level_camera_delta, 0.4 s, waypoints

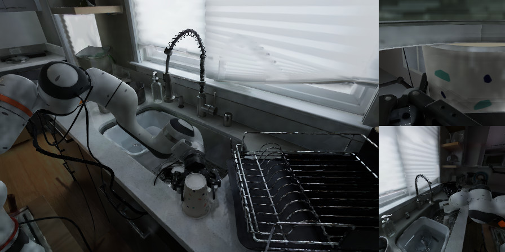R 13 485 370, 5 0 -100, 100 -1 5, 88. Camera 537, -1 53 85, 100 3 0

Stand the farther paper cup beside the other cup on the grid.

R501437512549500503501
